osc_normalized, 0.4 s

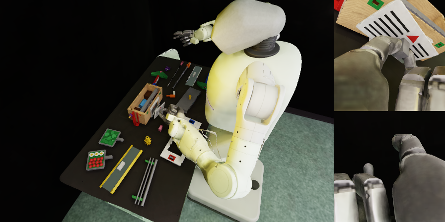R 501 -461 269, 92 38 -5, -20 59 78, 48, tips -36 -68 203, -33 -124 202, -15 -76 100, 4 -80 92, 22 -87 79. L 397 85 98, 97 -23 -8, -24 -96 -14, 12, tips -29 94 190, -30 113 190, -12 79 98, 5 80 91, 24 86 80. Camera 148 690 863, 22 -61 -76, -94 -34 0

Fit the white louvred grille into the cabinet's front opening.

[0.000, 0.000, 0.000, 0.000, 0.000, 0.000, 0.00, 0.000, 0.000, 0.000, 0.000, 0.000, 0.000, 0.000, 0.000, 0.000, 0.000, 0.000, 0.000, 0.000, 0.000, 0.000, 0.127, -0.138, -0.242, -0.173, 0.561, 0.247, 1.00, 0.000, 0.000, 0.000, 0.000, 0.000, 0.000, 0.000, 0.000, 0.000, 0.000, 0.000, 0.000, 0.000, 0.000, 0.000]
